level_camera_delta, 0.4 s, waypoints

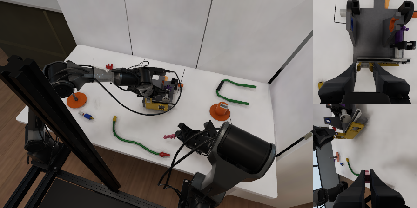R 91 702 341, -56 61 57, 52 79 -33, 9. L -36 690 535, 6 93 37, 99 -1 -15, 32. Camera 799, 0 82 57, 100 0 0

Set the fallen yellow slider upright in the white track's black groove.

R500500500500499500491 L500508499500500500498
